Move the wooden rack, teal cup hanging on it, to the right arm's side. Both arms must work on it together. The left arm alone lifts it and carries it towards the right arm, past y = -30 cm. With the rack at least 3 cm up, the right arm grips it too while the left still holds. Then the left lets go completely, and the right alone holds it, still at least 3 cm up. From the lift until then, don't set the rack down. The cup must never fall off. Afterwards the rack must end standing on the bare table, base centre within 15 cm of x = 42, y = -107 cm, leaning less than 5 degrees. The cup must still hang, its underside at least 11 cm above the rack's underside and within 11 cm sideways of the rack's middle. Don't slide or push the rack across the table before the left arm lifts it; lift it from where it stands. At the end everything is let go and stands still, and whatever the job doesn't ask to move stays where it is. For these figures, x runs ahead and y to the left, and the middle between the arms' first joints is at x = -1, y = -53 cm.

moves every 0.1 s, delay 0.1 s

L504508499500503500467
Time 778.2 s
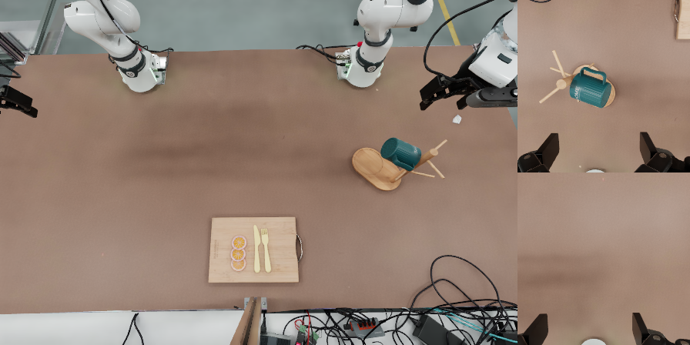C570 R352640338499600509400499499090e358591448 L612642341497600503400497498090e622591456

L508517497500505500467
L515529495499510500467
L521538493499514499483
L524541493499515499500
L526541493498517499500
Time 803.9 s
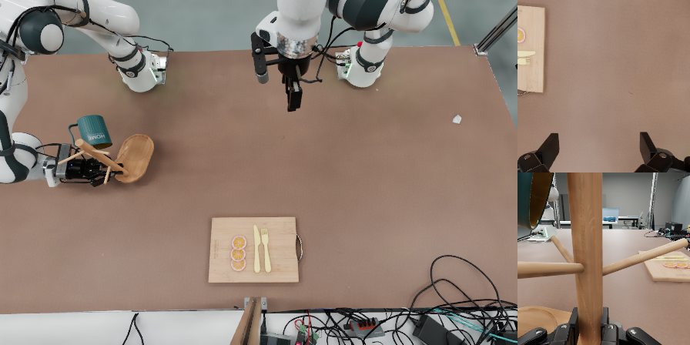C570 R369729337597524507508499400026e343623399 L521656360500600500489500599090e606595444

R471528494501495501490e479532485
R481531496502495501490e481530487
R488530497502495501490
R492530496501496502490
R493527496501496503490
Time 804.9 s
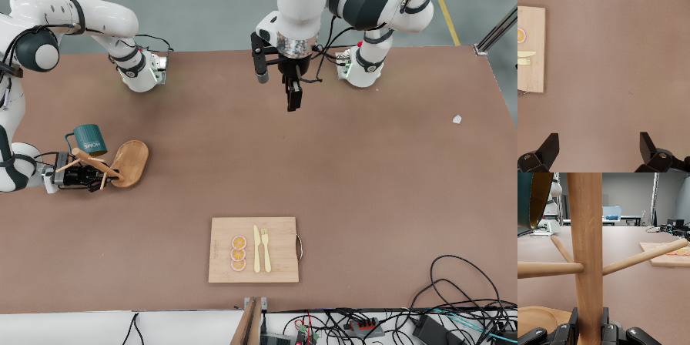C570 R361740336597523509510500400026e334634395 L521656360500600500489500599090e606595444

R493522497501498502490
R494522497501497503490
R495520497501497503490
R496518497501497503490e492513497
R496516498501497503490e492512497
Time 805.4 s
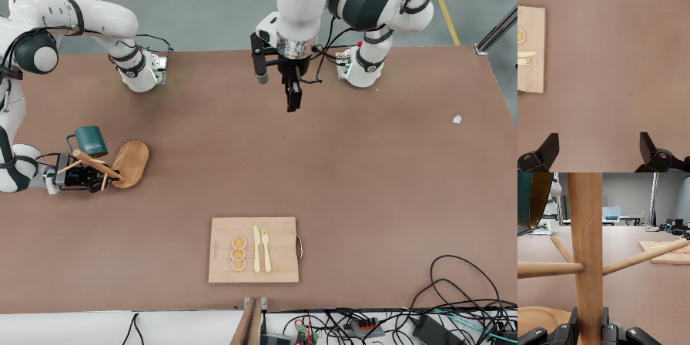C570 R360742335597523509510500400026e332636394 L521656360500600500489500599090e606595444

R495514498501498502490
R494513498
R494513498502498502490
R496512498502498502490
R498510497
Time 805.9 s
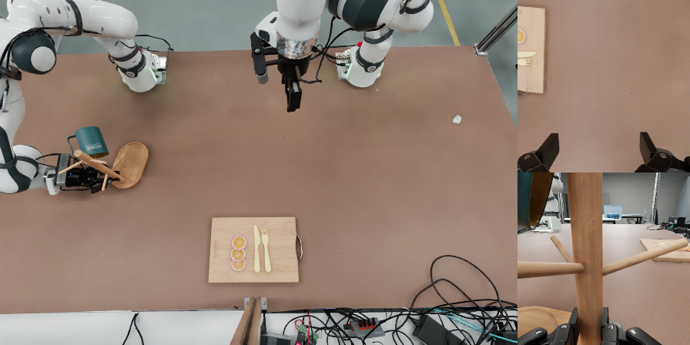C570 R359744335597524510511500401026e330636395 L521656360500600500489500599090e606595444

R498508498
R498508498
R498508498
R498508498
R498508498
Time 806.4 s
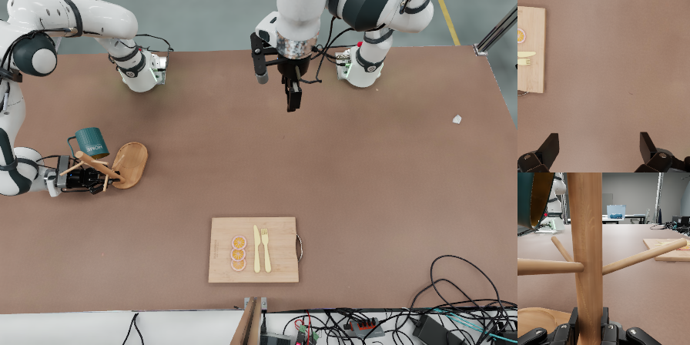C570 R359744335596524512513501401026e330638394 L521656360500600500489500599090e606595444

R498508498
R498508498
R498508498
R498508498
R498508498
R498508498500501502537
R498508498500501502537
R498508498500501502537
R500504500500501501527
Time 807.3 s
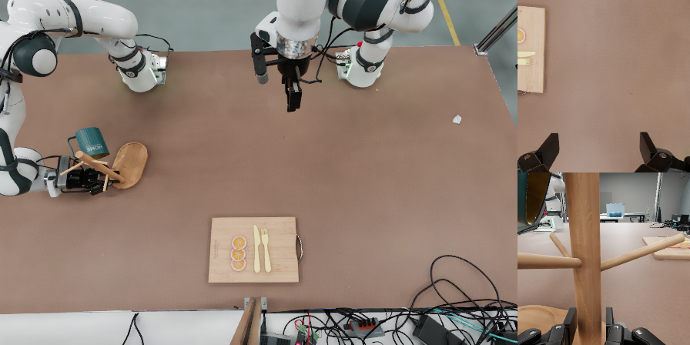C570 R359746335596525512512501401041e330638394 L521656360500600500489500599090e606595444

R502499502500500499515
R502495501
R502494501
R502494501
R502494501
R502494501
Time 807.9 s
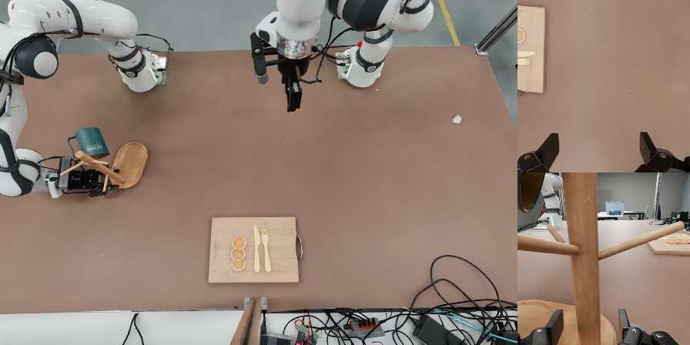C570 R358748335596525512512501401062e330639393 L521656360500600500489500599090e606595444

R501495501
R501496500
R501497500
R488494499499501500528
R475492498499501500528
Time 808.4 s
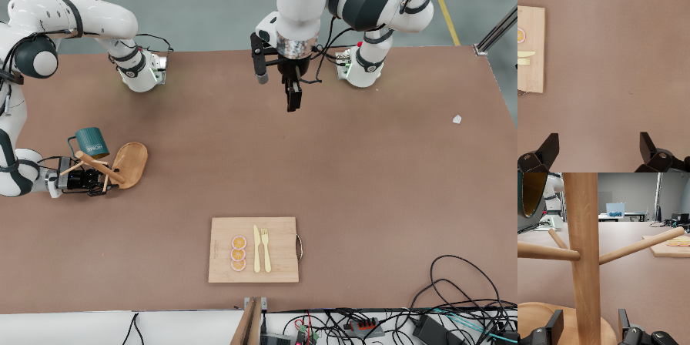C570 R359746335596525512512501401063e329639394 L521656360500600500489500599090e606595444

R461489497500501500526
R451488497500500501513
R448489497e472514508
R447481497e471512510
R447473496502498501500
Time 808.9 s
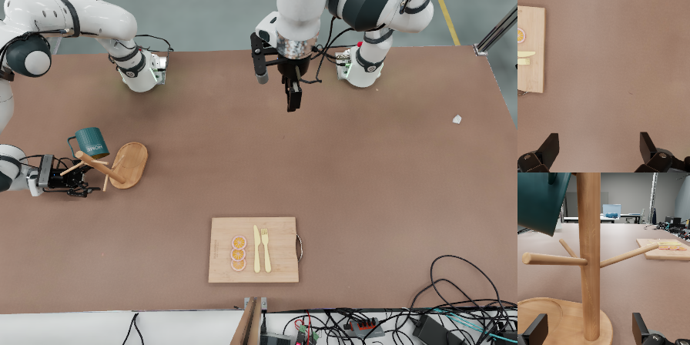C570 R345740333596525509510499400090e325639396 L521656360500600500489500599090e606595444

R457468496
R468468497502497500500
R483482499502497501500
R494494501502497501500
R500503502502497502500
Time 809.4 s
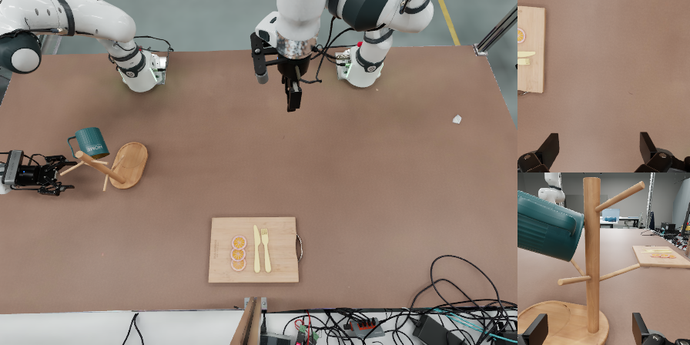C570 R331727331597524509509498400090e318639400 L521656360500600500489500599090e606595444

R501505503503497501500
R500506503503498501500
R500506503502498502500
R499505502
R499505501
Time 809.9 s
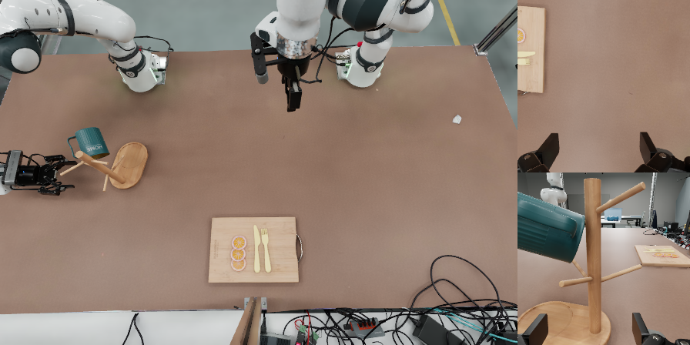C570 R331727332596525511511500401090e318639400 L521656360500600500489500599090e606595444

R499504499
R499503499
R499503498
R500503498
R500503499
R500502499
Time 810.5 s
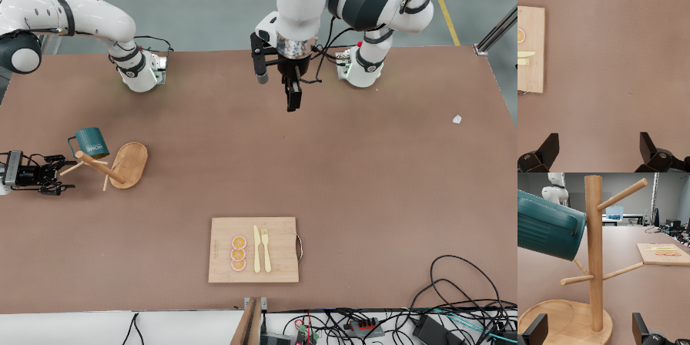C570 R331727332596525512512500401090e318639400 L521656360500600500489500599090e606595444

hold
hold
hold
hold
hold
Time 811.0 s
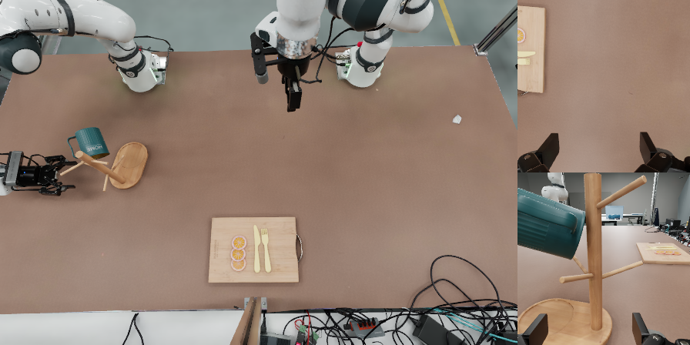C570 R331728332596526511512500401090e318639400 L521656360500600500489500599090e606595444

hold
hold
hold
hold
hold
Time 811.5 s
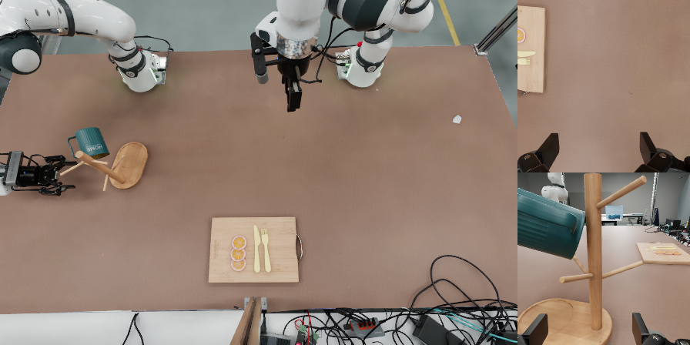C570 R331728332596526511512500401090e318639400 L521656360500600500489500599090e606595444

hold
hold
hold
hold
hold
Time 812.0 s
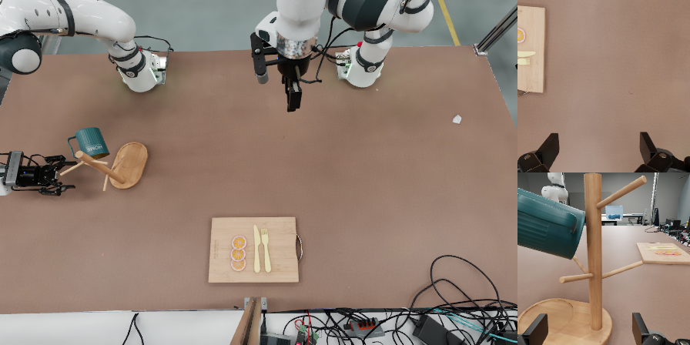C570 R331728332596526511512500401090e318639400 L521656360500600500489500599090e606595444

done
